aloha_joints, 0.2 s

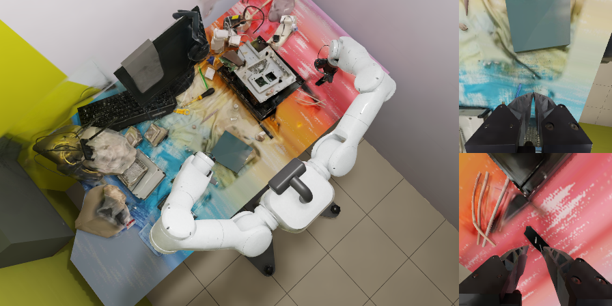R joints -133 22 79 -69 55 9 49, 286 -614 59, 0 0 -100, 70 -71 0, 29. L joints 129 55 -111 -126 -81 39 -19, 299 183 129, 0 0 -100, -99 -17 0, 2. Camera 87 207 1494, 15 -13 -98, -66 -75 -1
[2.260, 0.968, -1.946, -2.204, -1.415, 0.689, -0.327, 0.02, -2.316, 0.377, 1.385, -1.206, 0.961, 0.158, 0.852, 0.37]

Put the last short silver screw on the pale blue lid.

[2.044, 0.803, -1.659, -2.269, -1.284, 0.665, -0.389, 0.00, -2.316, 0.377, 1.385, -1.206, 0.961, 0.158, 0.852, 0.38]
